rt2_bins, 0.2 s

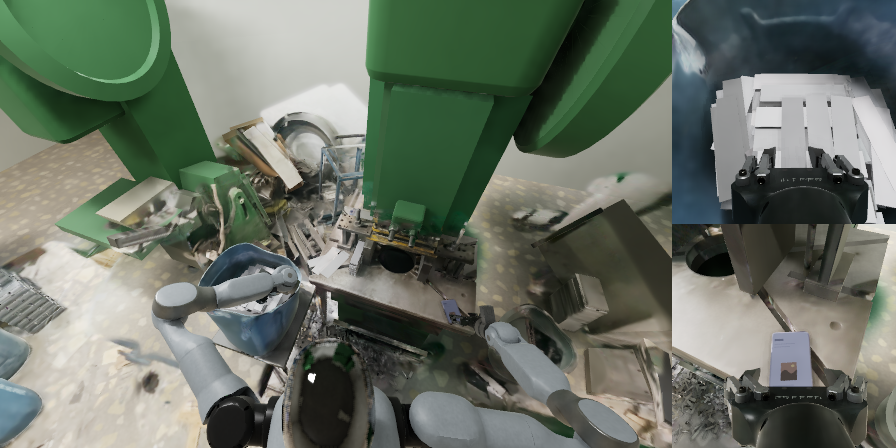R 443 -544 66, 61 6 -79, 9 -100 0, 84. L 491 355 131, 19 54 -82, 94 -33 0, 44. Camera -69 -19 1238, 67 2 -74, 1 -100 -2

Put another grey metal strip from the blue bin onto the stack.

0 128 128 128 128 128 128 42 129 130 125 128 128 128 144
